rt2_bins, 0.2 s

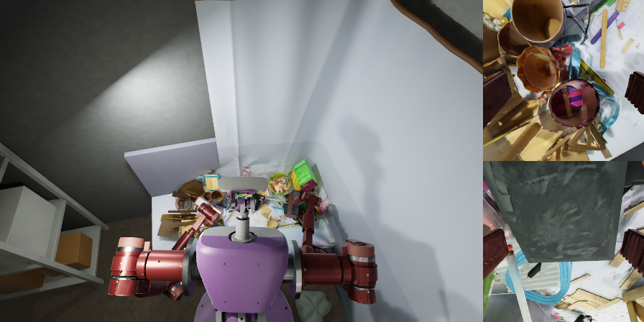R 529 -281 29, 16 20 -97, -98 15 -13, 92. L 447 194 203, 39 -6 -92, -52 -84 -17, 92. Camera -178 -13 1631, 56 3 -83, 3 -100 -1

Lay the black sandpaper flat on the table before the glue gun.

0 129 128 123 128 128 128 0 128 128 128 128 128 128 0
